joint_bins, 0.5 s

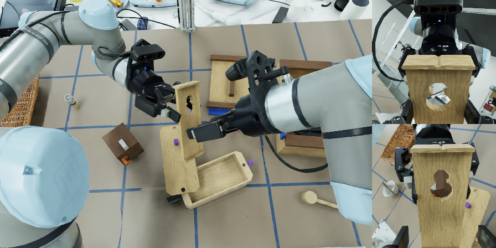R joints 97 -109 119 -120 -51 -15, 376 -25 353, 17 66 -73, 52 -69 -50, 84. L joints -94 -127 -71 -175 40 160, 414 7 351, -67 -72 16, -58 65 50, 64. Camera 174 -3 817, 41 3 -91, -3 -100 -4

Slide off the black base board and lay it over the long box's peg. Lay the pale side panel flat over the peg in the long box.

133 133 130 117 126 134 244 128 128 128 128 128 128 69
